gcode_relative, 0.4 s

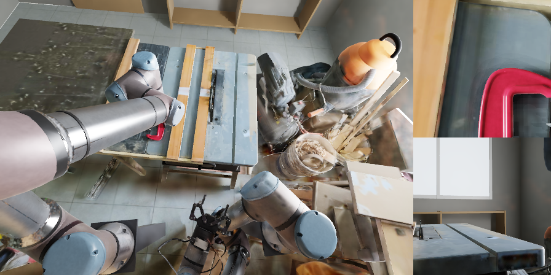R 123 -76 4, 89 -47 0, -47 -89 0, 88. L 458 140 17, -21 1 -98, 6 100 0, 27. Camera 74 4 751, 39 -8 -92, -8 -100 5

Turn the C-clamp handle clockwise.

T2 G91 G1 X0.0 Y-0.4 Z31.4 A0.0 B0.0 C0.0 S0.1
